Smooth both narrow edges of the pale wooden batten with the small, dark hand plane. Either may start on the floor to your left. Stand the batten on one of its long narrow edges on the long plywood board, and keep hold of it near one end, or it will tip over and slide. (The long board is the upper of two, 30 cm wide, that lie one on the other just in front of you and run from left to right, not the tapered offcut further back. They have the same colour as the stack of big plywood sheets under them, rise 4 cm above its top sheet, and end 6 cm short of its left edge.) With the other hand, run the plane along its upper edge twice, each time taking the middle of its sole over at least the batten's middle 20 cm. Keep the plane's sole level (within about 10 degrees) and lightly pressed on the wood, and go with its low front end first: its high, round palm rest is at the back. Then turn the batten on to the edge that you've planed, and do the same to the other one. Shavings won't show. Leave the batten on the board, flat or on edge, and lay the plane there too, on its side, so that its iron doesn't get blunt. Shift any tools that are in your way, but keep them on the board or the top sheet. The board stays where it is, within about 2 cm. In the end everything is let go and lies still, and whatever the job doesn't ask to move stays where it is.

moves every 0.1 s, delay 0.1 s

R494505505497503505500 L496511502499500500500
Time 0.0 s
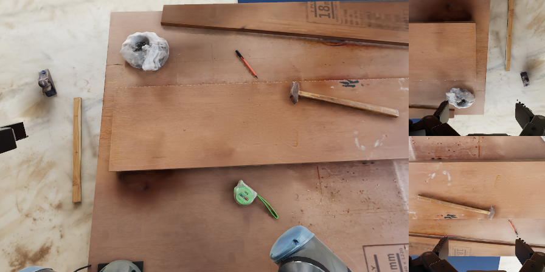C575 R600580279501588548400502499087 L420579273499587549400501497088

R487510509494506509500 L492522504497499500500
R475520519488512517500 L484545507494499499500
R467526525484517522500 L479558510492499499500
R462531530480520525500 L474569511491499499500
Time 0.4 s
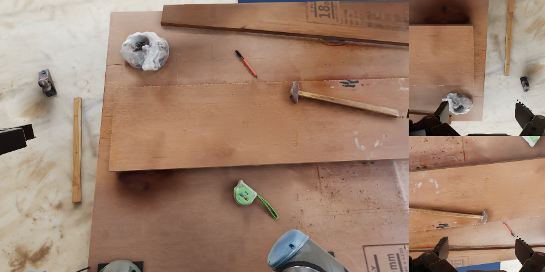C575 R592586285490592538402485512087 L415592275499590544400501496088

R462530529479521524500 L475568512491498499500
R461530529477521522500 L475568511491498499500
R461530529476521521500 L475568512492498499500
R461530530474520518500 L475569511492498499500
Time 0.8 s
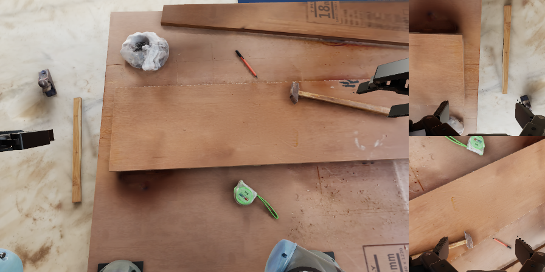C575 R578597295470594516417466544087 L406617280499594534400502494088

R462530529473520517500 L475569511491498499500
R461530530471520515500 L475569511491498499500
R461530529470519514500 L475568511491499500500
R461530530468518511500 L475569511491498500500
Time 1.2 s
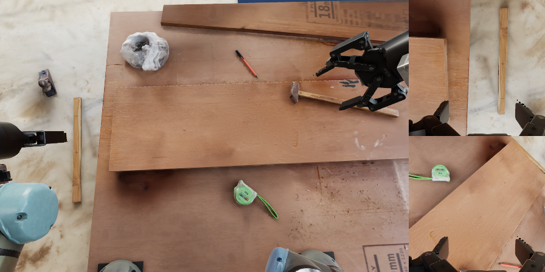C575 R564608306452588493439473574087 L397642284500597524400502491088

R462530529468517510500 L475568511491498500500
R462530530467517507500 L474569511492498499500
R461530530466516507500 L475568510492499499500
R460531531464514504500 L475568511492499499500
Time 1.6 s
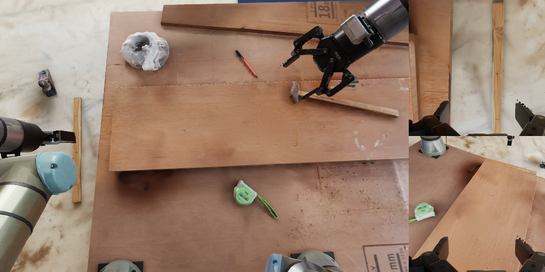C575 R548621318438571467460508592087 L387670288500599512401501488088

R460531531464512504500 L475567512492498500500
R460532532464510501500 L475567512492498500500
R459532532463510500500 L477565511493498500500
R458533532463508498500 L485555507495499500500
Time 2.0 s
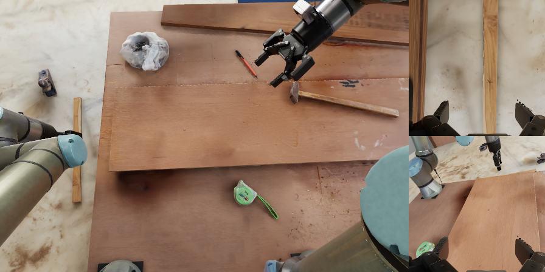C575 R535630328432553449471544585087 L379691292500600503401501486088

R458533533462506498500 L493546503497499500500
R459532529464503496500 L499530500
R460531525464502496500 L499521501
R470521508475501496500 L499509501
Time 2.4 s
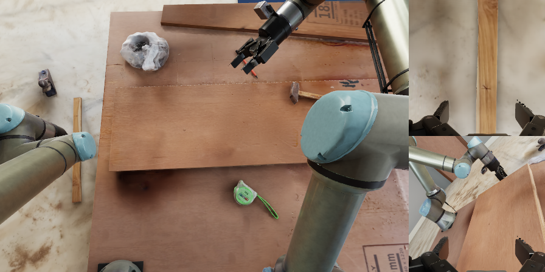C575 R520642338430528434478579557087 L377704293500600501401500486088

R479512496484501498500 L500505500
R491503491494500499500
R496500497
hold
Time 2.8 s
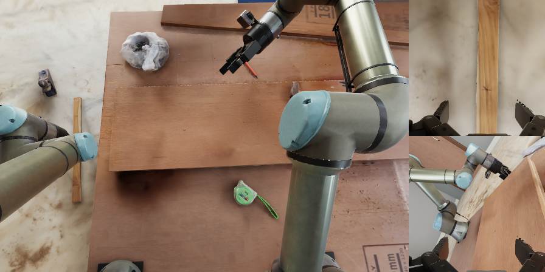C575 R515644337430520431480587546087 L377705293500600500401500486088

hold
hold
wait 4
L498501499499501500460
L496502499499501500460
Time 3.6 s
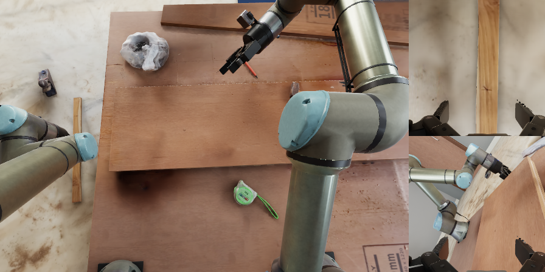C575 R515645337430520431480587546087 L377705293500600500401500486086

L496503499499501500460
L497502499500500500460
L499501500500500500460
L499500500500500500460
